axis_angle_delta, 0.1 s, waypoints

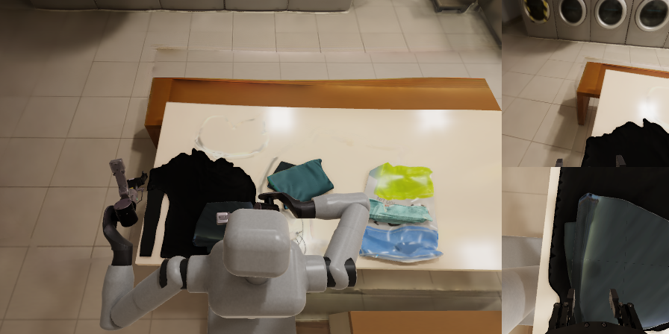R 230 68 156, -1 45 -89, 100 5 2, 46. L 422 491 291, 82 21 -52, 25 -97 0, 71. Camera -139 27 1406, 47 -2 -88, -1 -100 1

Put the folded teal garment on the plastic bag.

right position: 1.9 -3.2 1.9; rotation: -0.63 -0.77 0.12 1.2; gripper: 5.1
left position: 0.0 0.0 0.0; rotation: 0.70 0.25 0.67 0.2
